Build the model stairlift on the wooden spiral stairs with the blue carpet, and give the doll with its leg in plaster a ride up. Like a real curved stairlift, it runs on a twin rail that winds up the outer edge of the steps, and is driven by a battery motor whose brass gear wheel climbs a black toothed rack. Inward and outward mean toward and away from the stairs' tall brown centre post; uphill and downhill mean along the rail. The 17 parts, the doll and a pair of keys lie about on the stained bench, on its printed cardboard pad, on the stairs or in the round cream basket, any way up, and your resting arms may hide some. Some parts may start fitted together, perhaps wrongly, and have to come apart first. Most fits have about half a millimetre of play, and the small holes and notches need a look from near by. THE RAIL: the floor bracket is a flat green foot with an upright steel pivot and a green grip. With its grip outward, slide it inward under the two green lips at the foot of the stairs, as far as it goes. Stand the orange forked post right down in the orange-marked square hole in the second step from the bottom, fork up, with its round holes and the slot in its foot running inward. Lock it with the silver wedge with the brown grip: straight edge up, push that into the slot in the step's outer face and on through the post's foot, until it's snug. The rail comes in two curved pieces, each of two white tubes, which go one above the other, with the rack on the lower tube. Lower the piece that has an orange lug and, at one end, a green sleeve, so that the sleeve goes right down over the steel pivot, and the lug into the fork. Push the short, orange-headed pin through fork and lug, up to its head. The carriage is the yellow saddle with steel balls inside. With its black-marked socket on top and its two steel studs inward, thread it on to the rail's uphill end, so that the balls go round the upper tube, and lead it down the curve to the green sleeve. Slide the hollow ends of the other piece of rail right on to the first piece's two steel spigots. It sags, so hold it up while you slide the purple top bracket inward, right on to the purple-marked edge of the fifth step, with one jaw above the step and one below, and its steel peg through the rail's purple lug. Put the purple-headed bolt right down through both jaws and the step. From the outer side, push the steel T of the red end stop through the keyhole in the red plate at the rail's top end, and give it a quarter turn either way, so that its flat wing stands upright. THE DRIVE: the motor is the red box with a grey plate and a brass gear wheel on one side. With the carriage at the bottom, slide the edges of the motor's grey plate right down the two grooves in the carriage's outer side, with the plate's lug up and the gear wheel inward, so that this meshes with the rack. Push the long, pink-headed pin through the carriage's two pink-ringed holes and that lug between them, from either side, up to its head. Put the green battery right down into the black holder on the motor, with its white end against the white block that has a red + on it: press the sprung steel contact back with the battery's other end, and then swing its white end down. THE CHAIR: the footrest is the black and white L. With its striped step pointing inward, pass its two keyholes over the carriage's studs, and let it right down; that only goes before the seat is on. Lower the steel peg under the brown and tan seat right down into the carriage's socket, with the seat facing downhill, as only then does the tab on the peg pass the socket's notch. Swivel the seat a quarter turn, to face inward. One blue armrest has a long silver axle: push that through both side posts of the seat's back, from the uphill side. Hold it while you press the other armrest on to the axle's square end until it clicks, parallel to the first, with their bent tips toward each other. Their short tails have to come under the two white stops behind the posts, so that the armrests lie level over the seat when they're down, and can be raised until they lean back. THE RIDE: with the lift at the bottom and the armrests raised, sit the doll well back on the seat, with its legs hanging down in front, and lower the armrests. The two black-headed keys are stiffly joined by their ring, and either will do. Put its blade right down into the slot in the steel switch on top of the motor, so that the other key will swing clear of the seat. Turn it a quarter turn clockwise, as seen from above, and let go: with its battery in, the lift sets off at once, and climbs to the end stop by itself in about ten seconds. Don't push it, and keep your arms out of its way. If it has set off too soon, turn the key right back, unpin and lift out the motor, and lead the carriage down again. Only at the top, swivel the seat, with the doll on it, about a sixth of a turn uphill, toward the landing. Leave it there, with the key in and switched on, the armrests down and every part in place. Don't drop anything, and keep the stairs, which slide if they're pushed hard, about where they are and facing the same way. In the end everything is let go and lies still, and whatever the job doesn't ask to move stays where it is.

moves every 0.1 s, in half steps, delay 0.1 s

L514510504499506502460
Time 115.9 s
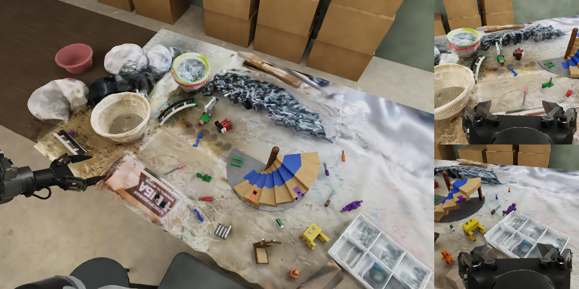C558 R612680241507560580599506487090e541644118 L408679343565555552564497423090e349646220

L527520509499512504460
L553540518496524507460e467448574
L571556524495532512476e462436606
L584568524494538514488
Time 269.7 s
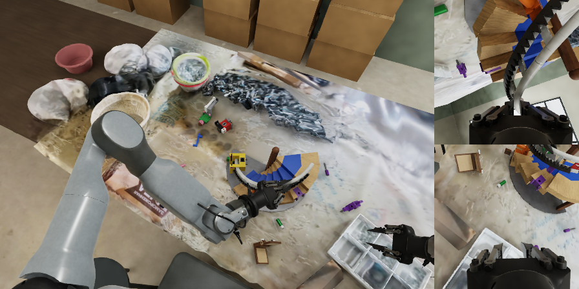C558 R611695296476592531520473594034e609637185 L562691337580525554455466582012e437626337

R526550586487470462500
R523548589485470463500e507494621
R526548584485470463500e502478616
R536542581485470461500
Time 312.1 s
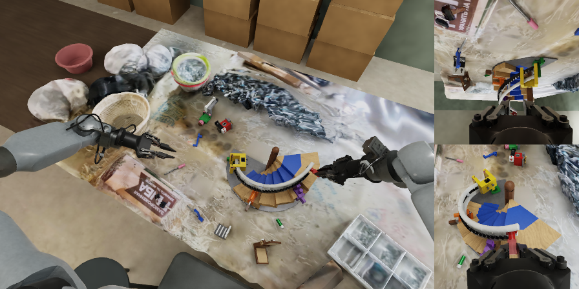C558 R580689342461586534567500575015e604602228 L463694364591539490512498599025e362622306

R499498498521498479490
R499498498529500477490
R500498494531500477490
R500498494531500477490
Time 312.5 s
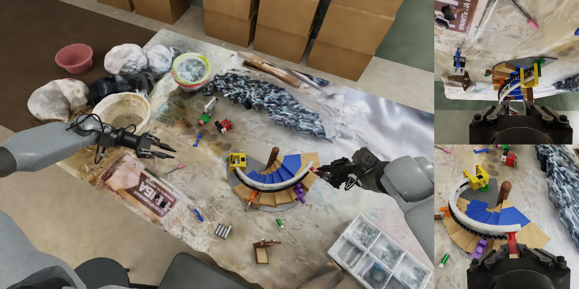C558 R579689343475583550564476573015e606602219 L463694364591539490512498599025e362622306

R500498494531500477490
R502500493531500477490
R502500493530500475490
R500500494530502475490
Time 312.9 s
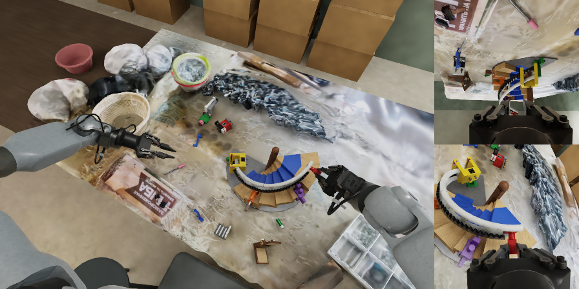C558 R579689343489573567557449565015e609606209 L463694364591539490512498599025e362622306

R501500496531502477490
R501500496531500477490
R503502495529502477490
R502502493529504477490e503516495
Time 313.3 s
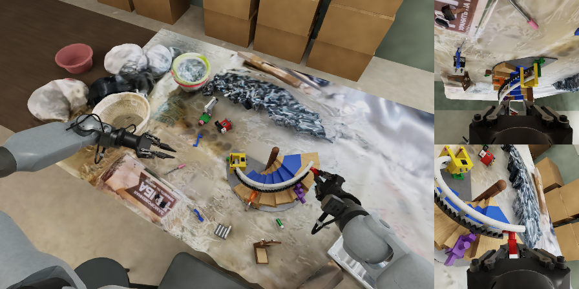C558 R579690342500560580548430553015e610611204 L463694364591539490512498599025e362622306

R503502495530504475490e504516505
R503502495530502473490
R503502495530502475490
R503502495530502475490
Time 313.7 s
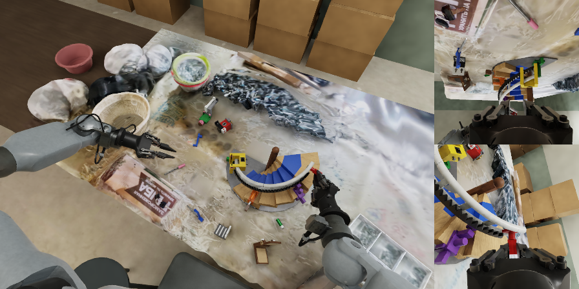C558 R579690341511537592533411532015e611616207 L463694364591539490512498599025e362622306

R503502497530504473490
R504502499528504473490
R504502499528502475490
R504502499528502475490
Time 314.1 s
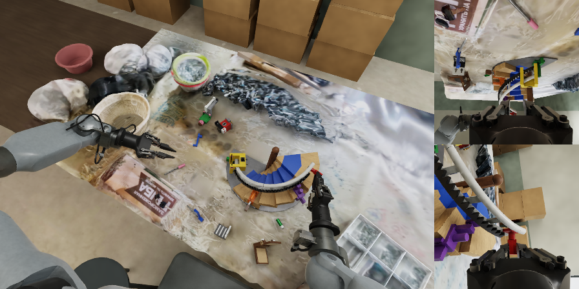C558 R580691341518517597518403514015e611622213 L463694364591539490512498599025e362622306

R502502501521502479490e493528548
R501502502515502485490e493516541
R501500502508500492490
hold
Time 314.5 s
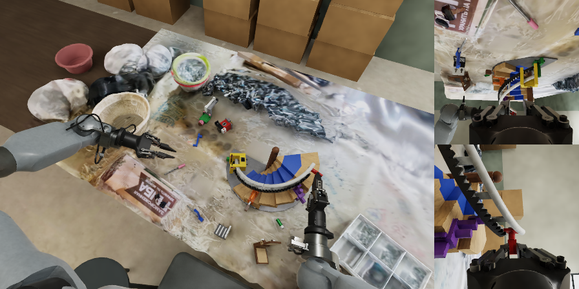C558 R580691341520502598506400500015e610628220 L463694364591539490512498599025e362622306

hold
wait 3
R499498498498502501490
R499498498498504499490
R497498497
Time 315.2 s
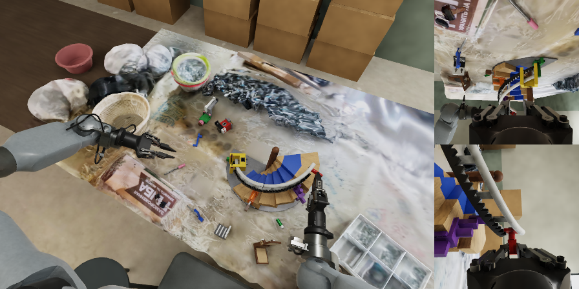C558 R580691341521501598505400500015e610628221 L463694364591539490512498599025e362622306

R495500497498502501490e495486520
R495500497498504501490e494482524
R494498502
R494500502
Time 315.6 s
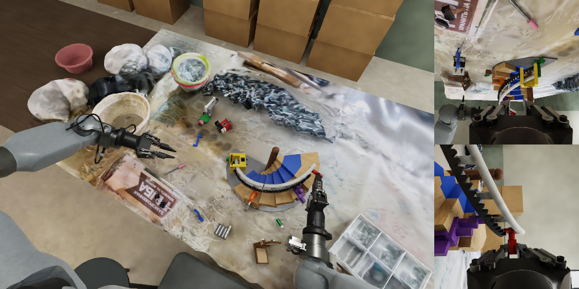C558 R580691340523502597505400501015e609626224 L463694364591539490512498599025e362622306

hold
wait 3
R496502499
R492504500
R494504500
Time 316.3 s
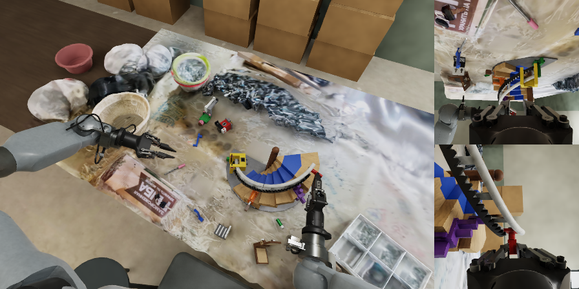C558 R579691340524502597504400501015e609626225 L463694364591539490512498599025e362622306

R496502499e497492511
Re496492509
R496502501
hold
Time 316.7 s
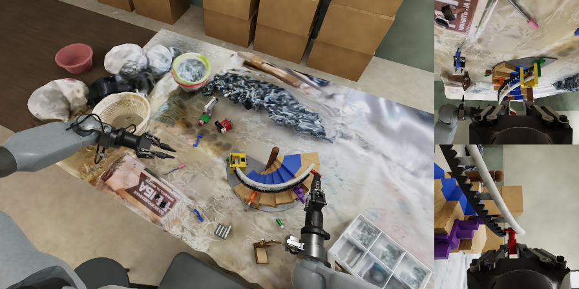C558 R579691340523502597504400501015e609625226 L463694364591539490512498599025e362622306

hold
hold
R498502499500498500514 L500500500500502500535
R498502499500500500514 L500500500500502500535
R499502498500500500512 L502500501500500500525
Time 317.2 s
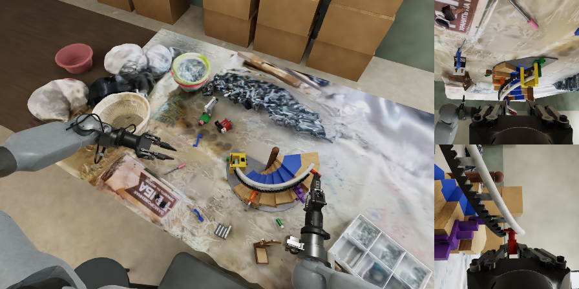C558 R579691340523502597504400501020e609625226 L463694364591539489512498599044e362622306

L502498501500500500507
hold
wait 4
R495500483 L510506512497496505500
R492500465 L517510524494494510500
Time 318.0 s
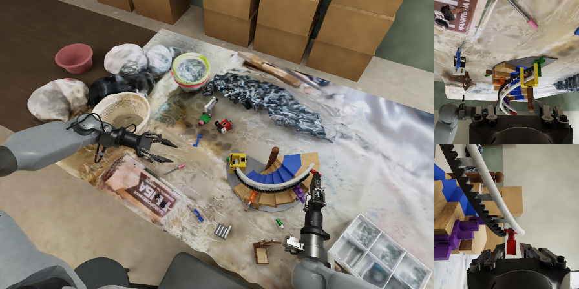C558 R578691339523501597504400501028e609625225 L464694365591541490511500599059e364621308

R490504449496500501500 L536518546493488519500
R492504442495500504500 L545526564491482526500
R501506460492498508500e505468474 L556528572489480528500
R513510480487496514500e500454479 L557530577488476530500
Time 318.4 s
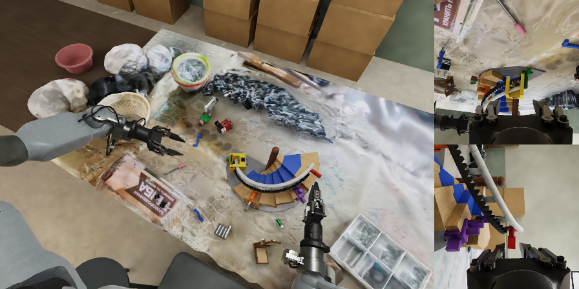C558 R577693330522506597508400505028e610622219 L474699377584555497499508600059e372617315

R525514493477492521500 L557532577491476534500
R533516493468490528500 L557530575491476534500
R546506487464488527500 L559526575493476533500
R551500483462484527500 L557530575493474535500
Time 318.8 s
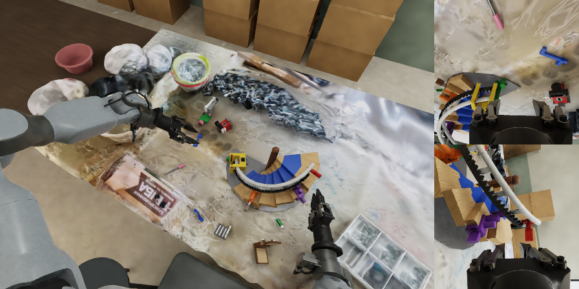C558 R580700326508534594526408531028e609609207 L486706393568573506478513597059e388611325

R559490475463482523500 L556532573496474537500
R565484471464480519500 L556530573496472537500
R562482462465476514500 L556528572497470534500
R562482455466474512500e484478452 L554526572501470533500
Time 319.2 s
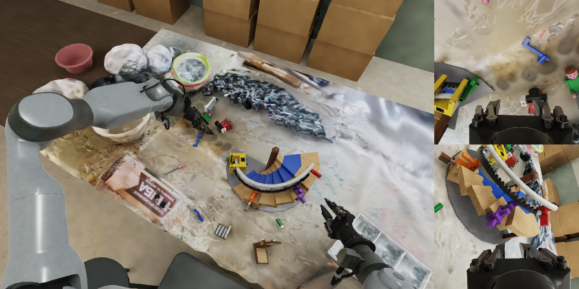C558 R586701319487557581533425558028e606598192 L497712405547587513458509590059e408609332

R562482447465474508500e491490467 L545524562502474531500
R559480446467476507500 L540520553501478527500
R555478443468474505500 L524514541503484518500e592508501
R553484437468474503500e502494520 L515508531503488512500e570500497
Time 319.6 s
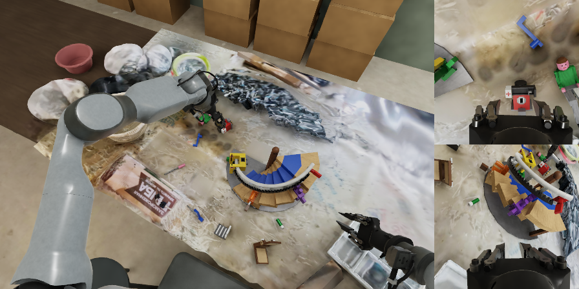C558 R595699306466574558523447581028e604594188 L507717416526595519442500582059e430612336

R546490443471478502500e508512512 L493504521502494508500
R537488456478482504500 L493500512
R525494470486488502500 L491504505
R520496482489492499500e507516504 L494504502e513488496
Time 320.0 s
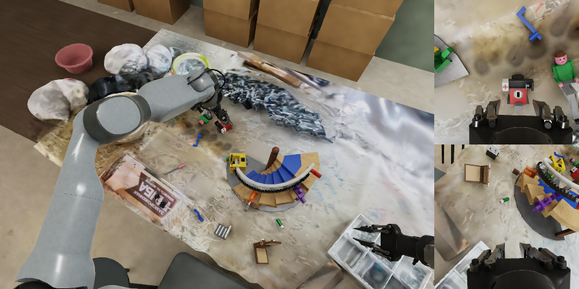C558 R604696294457583535510465593028e604594192 L508717419522595521440497580059e438612335

R506498492494496500500e509520493 L494504502e513488496
R504496505 L495500504
L497500503
hold
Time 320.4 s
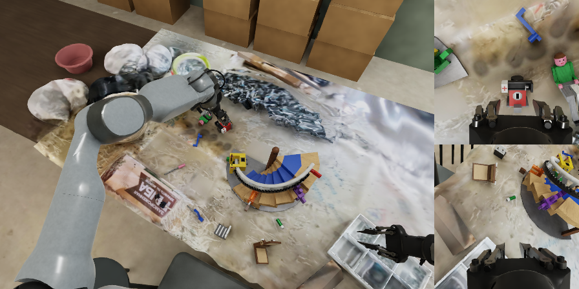C558 R604696293456584532508468594028e605595193 L508717419522595521439497580059e440611335

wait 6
L503516503
L507530509
L508546508
L510548512
L507540510
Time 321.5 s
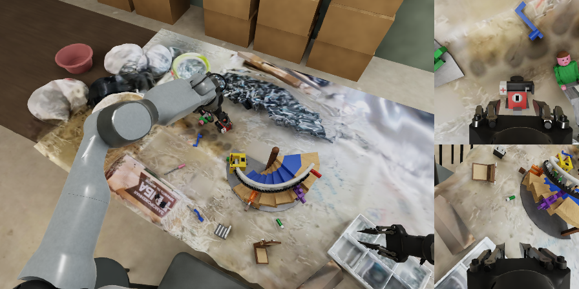C558 R604696293456584532508468594028e605595193 L510723421522595521440497580059e443616335

L505532509
L500516506e518510497
L499508502e512498497
L496500501
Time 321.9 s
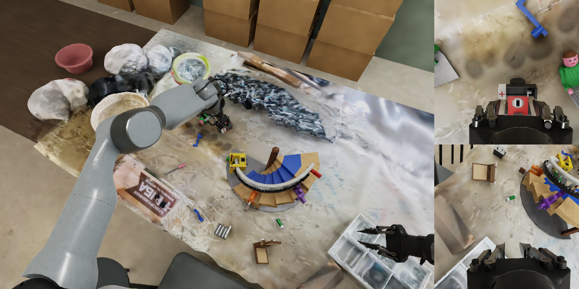C558 R604696293456584532508468594028e605595193 L511729422522595521439497580059e447621335

L499496502
hold
hold
hold
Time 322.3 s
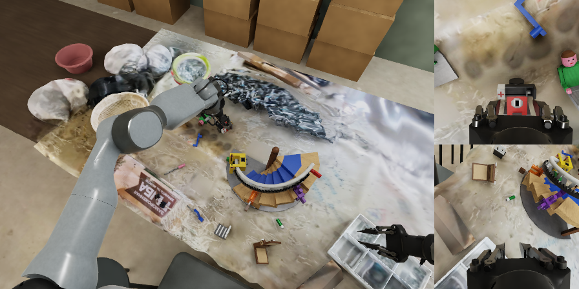C558 R604696293456584532508468594028e605595193 L511729422522595521440496580059e447621335

L498500501500498500460
L498500501500498500460
L499500498500500500460
L499500498500500500467
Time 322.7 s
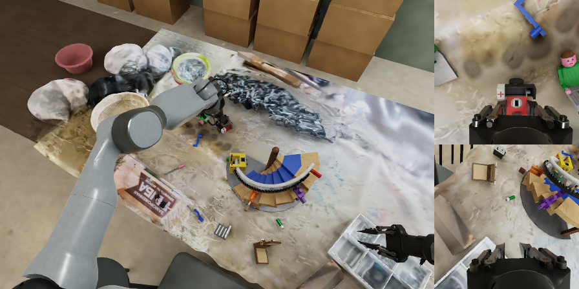C558 R604696293456584532508468594028e605595193 L511729422522595521439496579034e447621335

L500500500500500500467
L500500500500500500467
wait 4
L500482500
L500462500
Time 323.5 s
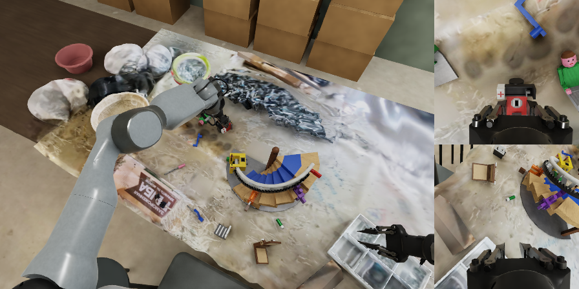C558 R604696293456584532508468594028e605595193 L510728421521595521439496579034e447619335

L502440499
L501434496500502500490
L503444472498512501490
L503454453498518501490
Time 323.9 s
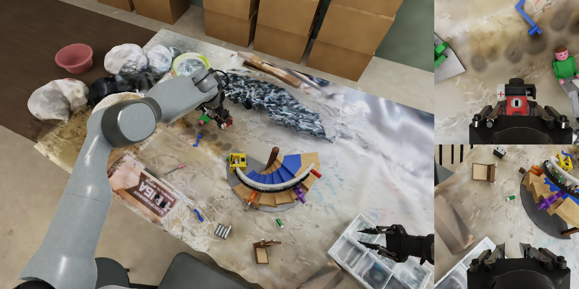C558 R604696293456584532508468594028e605595193 L511716420522595520442496581034e444610334

L501454423497528503490e484416482
L503448401495536504490e484404473
L501444392497538505490
L499448388497538503490
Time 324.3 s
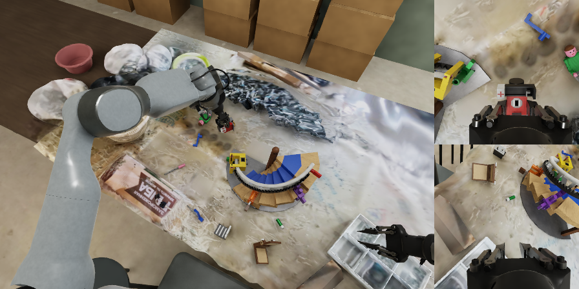C558 R604696293456584532508468594028e605595193 L512706403524596514462496592034e440594329

L500456382497540503490
L498460382497540505490
L498474388499536504490
L498486403499532504490
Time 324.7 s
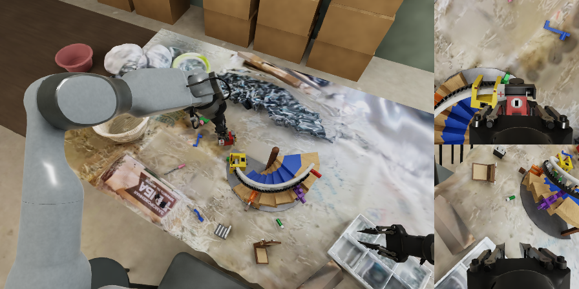C558 R604696293456584532508468594028e605595193 L512698382524597507486497599034e435582324

L496506426499522504490
L498516451501516502490
L499526475501508502490e488512510
L499530490e490522515
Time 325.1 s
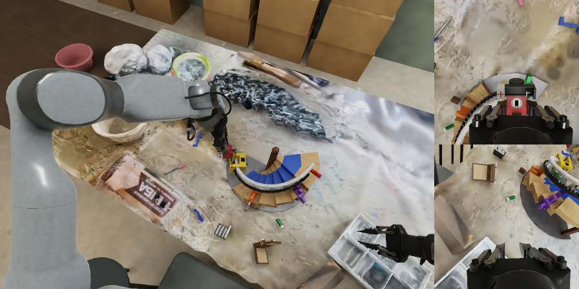C558 R604696293456584532508468594028e605595193 L511700369522597504501496600034e434577321

L501520496
L501508496
hold
hold
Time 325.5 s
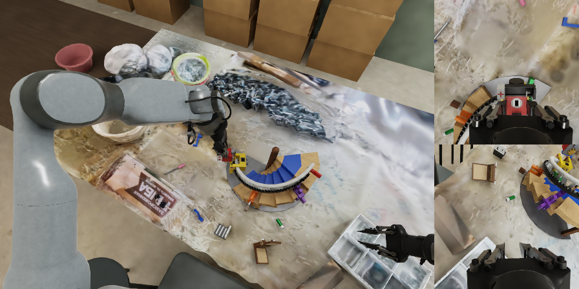C558 R604696293456584532508468594028e605595193 L511703369522597504501496600034e433579323

L499504498
L499506498
L499508496
L499508496
L499506496
L499504498
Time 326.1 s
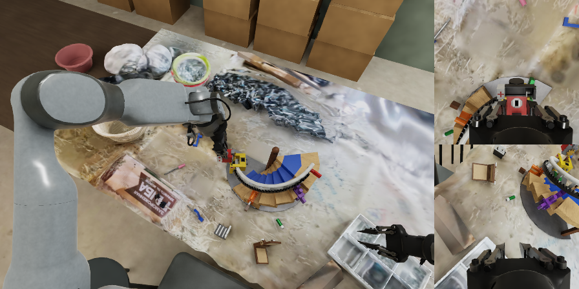C558 R604696293456584532508468594028e605595193 L511704368522597504501496600034e432580323

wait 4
L500502500
L500506500
L500508500
L500508500
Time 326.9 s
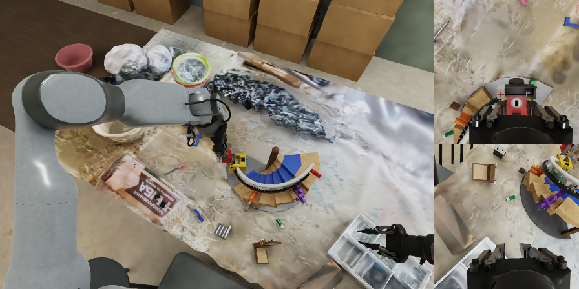C558 R604696293456584532508468594028e605595193 L511705368522597503501496600034e433580323

L500506500
L499506502
L501504502
Le493506504
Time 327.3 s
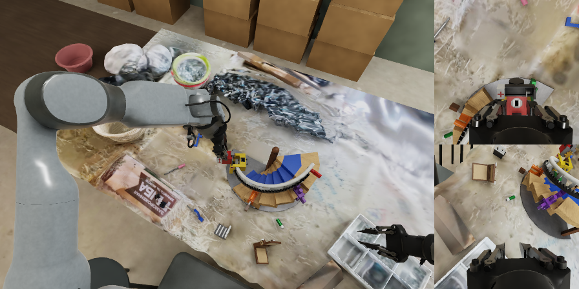C558 R604696293456584532508468594028e605595193 L511706368523597503501496600034e433581324

Le490504503
hold
hold
hold
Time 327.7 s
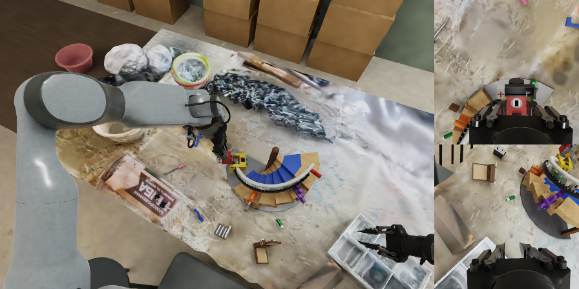C558 R604696293456584532508468594028e605595193 L511707368523597503501496600034e432582324

L500512500502498499490
L498526501
L496534495
L497534497500498500490
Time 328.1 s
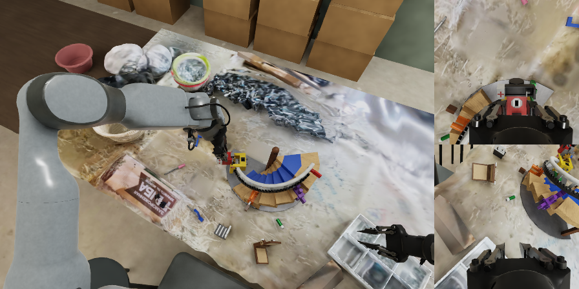C558 R604696293456584532508468594028e605595193 L511709368523597505500495600034e432583325

L498530494
L497528490
L499524490498498499490
L500524492
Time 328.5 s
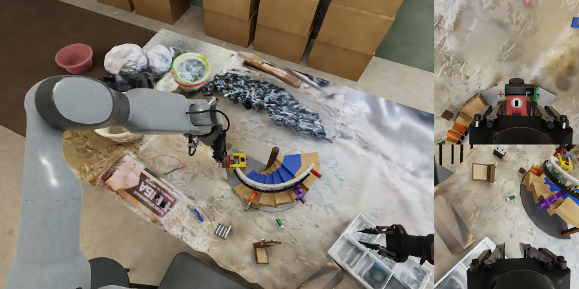C558 R604696293456584532508468594028e605595193 L511715368523597505499495600034e433586327

L500520494498498501490
L501518496
L501510498e495512505
L501504498e493508504
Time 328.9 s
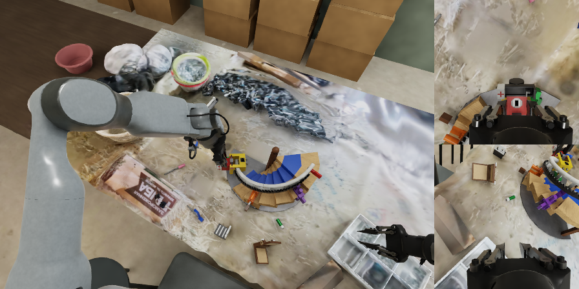C558 R604696293456584532508468594028e605595193 L511719367523597505498496600034e433588328

hold
hold
hold
L499500498500498500514
L499500498500498500513
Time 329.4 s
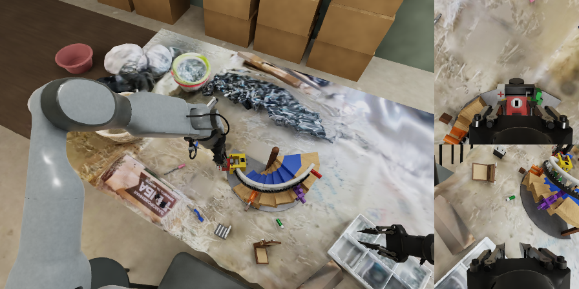C558 R604696293456584532508468594028e605595193 L511719367523597505497496600034e432589328

L499502498500500500511
hold
hold
hold
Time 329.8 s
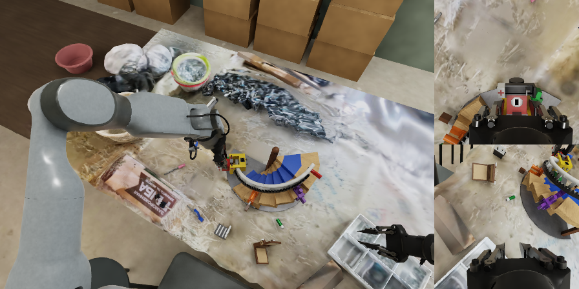C558 R604696293456584532508468594028e605595193 L511719367523597505497496600045e432589328

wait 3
L493480498
L487460497
L478444504500498500500
L470446504500496500500
L446466507499488498500
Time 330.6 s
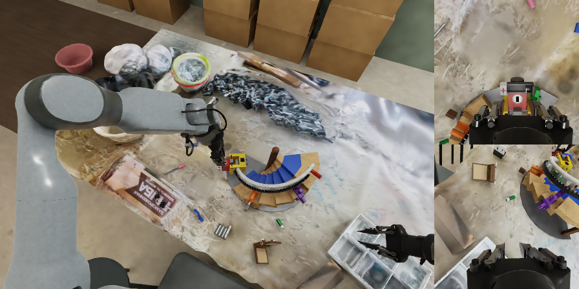C558 R604696293456584532508468594028e605595193 L507710367523597505496496600045e426584326

L425488507499480498500
L396516509498472499500
L386528507498468499500
L379544507498464499500
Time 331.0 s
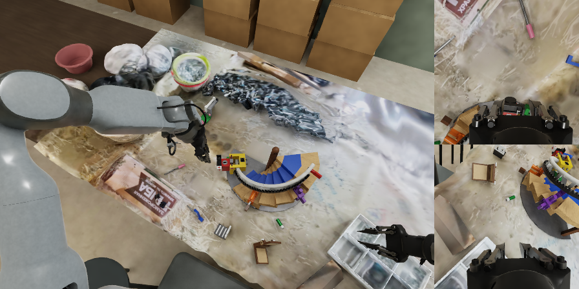C558 R604696293456584532508468594028e605595193 L492711370523597508481496598045e414582323

L385550505497464497500
L401550503497468497500
L414544504498472499500e452518491
L444528501500482500500e471510494
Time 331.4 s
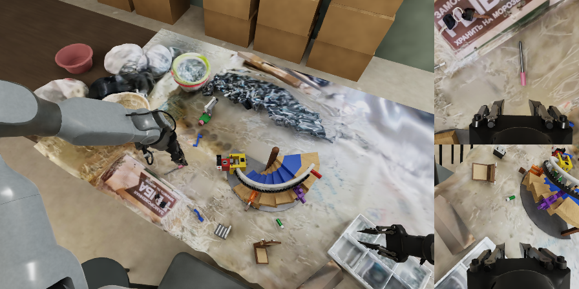C558 R604696293456584532508468594028e605595193 L470720372523597512458498591045e399587321

L461520503500488500500
L486506502499494498500
L494502502
hold
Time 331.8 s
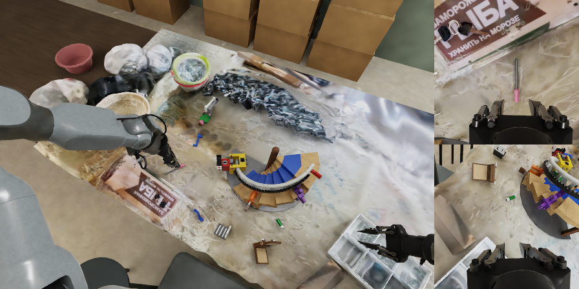C558 R604696293456584532508468594028e605595193 L463724372522597514452498588045e396589321

hold
L505514505500500500492
L510528507500500500492
L512540507501500502494
L513542509
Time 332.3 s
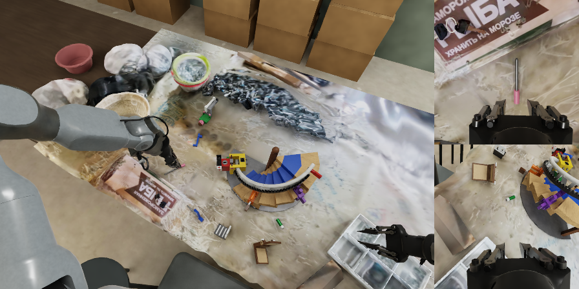C558 R604696293456584532508468594028e605595193 L464728373522597514452498588039e397591323

L512536507
L508528508
L505512505
L501502504
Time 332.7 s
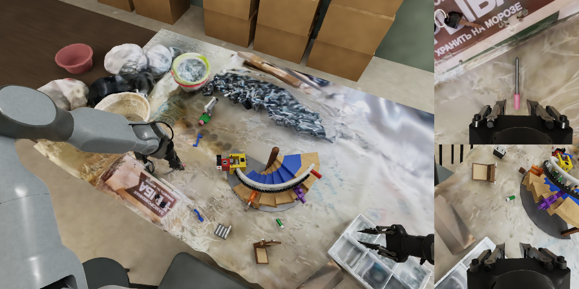C558 R604696293456584532508468594028e605595193 L466735374521597514452498588038e401595326

L501498504
hold
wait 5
L502500499500500500462
L502500499500500500462
